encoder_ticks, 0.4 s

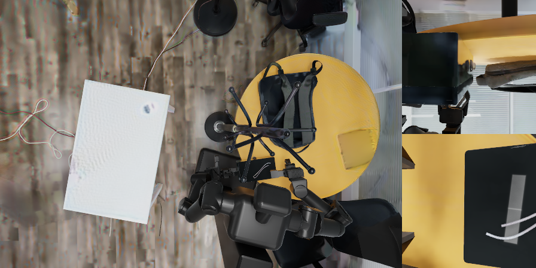R joints 8 -62 50 -139 68 43 87, 203 -255 104, 6 -15 -99, 92 40 -1, 76. L joints 40 13 -9 -89 49 36 -58, 93 25 36, 39 -92 -2, 0 -2 100, 107. Camera 316 385 1746, -3 -3 -100, 26 -97 2
2135,1341,2615,469,2821,2542,3039,76,2501,2192,1942,1031,2607,2461,1390,107

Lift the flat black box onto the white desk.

2136,1292,2582,424,2791,2554,3046,76,2480,2194,1898,1043,2640,2434,1423,66
